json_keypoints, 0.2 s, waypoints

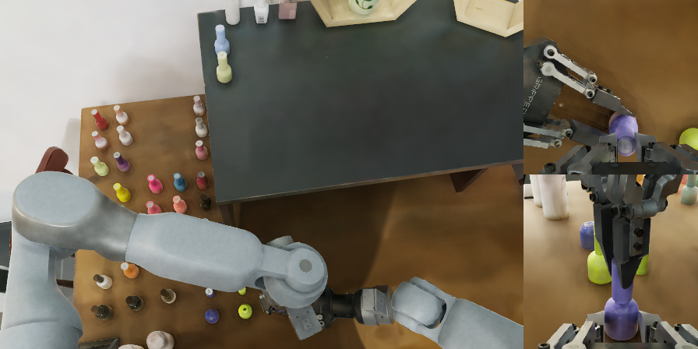R 237 -82 19, 20 87 -46, 97 -23 0, 29. L 235 -79 65, 0 0 -100, -28 96 0, 16. Camera 114 -19 995, 42 -6 -91, -14 -99 0
{"right": {"points": [213.7, -185.6, 74.2, 213.8, -76.3, 19.0, 261.1, -87.3, 18.8]}, "left": {"points": [235.3, -78.6, 184.7, 229.9, -61.7, 64.6, 240.1, -96.5, 64.7]}}

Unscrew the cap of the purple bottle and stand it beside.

{"right": {"points": [212.6, -186.5, 72.8, 226.2, -80.6, 17.1, 245.6, -85.1, 17.0]}, "left": {"points": [237.6, -76.0, 196.6, 234.3, -66.9, 76.6, 240.4, -85.9, 76.7]}}
